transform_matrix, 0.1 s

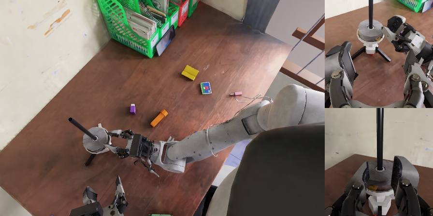R 457 -108 188, 96 13 27, 13 -99 1, 35. L 392 22 248, 58 -78 -25, -79 -61 10, 73. Camera 229 -14 903, 12 -34 -93, -94 -34 0
right matrix: -0.265 0.130 0.956 0.457 -0.023 -0.991 0.128 -0.108 0.964 0.012 0.265 0.188; gripper: 0.035
left matrix: 0.226 -0.786 0.575 0.392 -0.139 -0.610 -0.780 0.022 0.964 0.097 -0.247 0.248; gripper: 0.073

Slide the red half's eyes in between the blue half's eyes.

right matrix: -0.228 0.131 0.965 0.434 -0.013 -0.991 0.131 -0.125 0.974 0.017 0.227 0.195
left matrix: 0.228 -0.786 0.575 0.392 -0.140 -0.611 -0.779 0.022 0.964 0.097 -0.249 0.248; gripper: 0.074
